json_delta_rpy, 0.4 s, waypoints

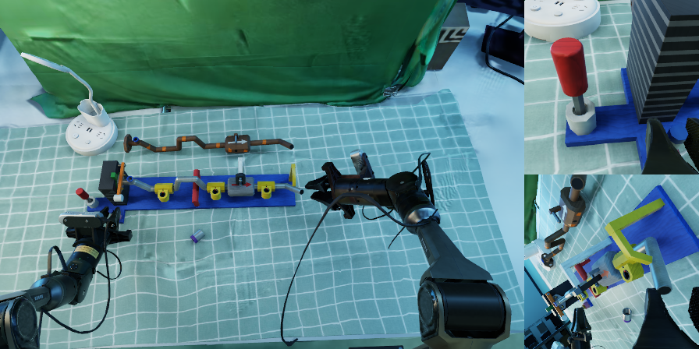R 379 -173 118, 32 67 -67, -57 -43 -70, 26. L 362 320 50, 87 -9 -48, -10 -100 0, 21. Camera 48 -27 902, 43 -3 -90, -3 -100 2

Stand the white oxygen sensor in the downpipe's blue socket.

{"right": {"position": {"x": 0.5, "y": -0.1, "z": 0.5}, "rotation": {"roll": 0.1, "pitch": 0.4, "yaw": 0.1}, "grip": 0.27}, "left": {"position": {"x": 0.1, "y": 0.6, "z": -2.0}, "rotation": {"roll": 0.4, "pitch": 0.5, "yaw": -0.3}, "grip": 0.20}}
